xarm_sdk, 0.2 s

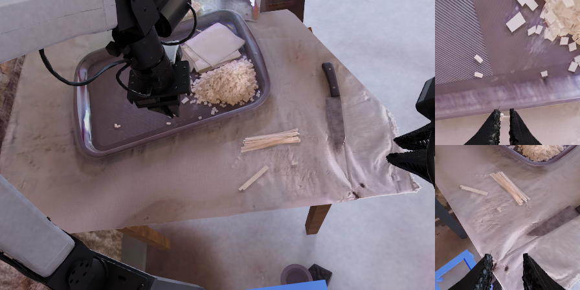R 291 -90 145, 16 76 -63, 98 -21 -1, 25. L 316 274 62, -4 0 -100, 40 -92 -2, 10. Camera 75 2 536, 36 31 -88, 35 -92 -18
right.set_servo_cartesian([291.2, -90.2, 144.7, -178.8, -51.2, 77.0])
right.set_gripper_position(230)
left.set_servo_cartesian([316.3, 273.8, 62.1, -178.9, 1.9, 23.8])
left.set_gripper_position(91)

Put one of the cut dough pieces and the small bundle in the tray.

right.set_servo_cartesian([291.1, -90.3, 144.7, -178.9, -51.3, 77.1])
right.set_gripper_position(236)
left.set_servo_cartesian([322.1, 301.6, 78.1, -180.0, 0.6, 20.3])
left.set_gripper_position(60)
